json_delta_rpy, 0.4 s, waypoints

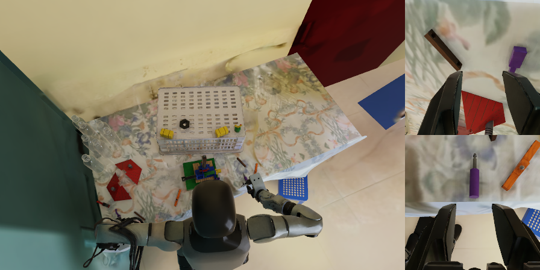R 206 -205 50, 56 17 -81, 29 -96 -1, 32. L 76 377 55, 27 -10 -96, -31 93 -18, 37. Camera -43 47 1163, 43 -3 -90, -6 -100 0

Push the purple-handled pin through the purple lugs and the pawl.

{"right": {"position": {"x": -4.4, "y": 0.6, "z": -1.6}, "rotation": {"roll": 0.3, "pitch": 0.6, "yaw": -0.4}}, "left": {"position": {"x": -5.4, "y": 23.7, "z": 5.9}, "rotation": {"roll": 6.1, "pitch": 1.3, "yaw": -0.3}}}
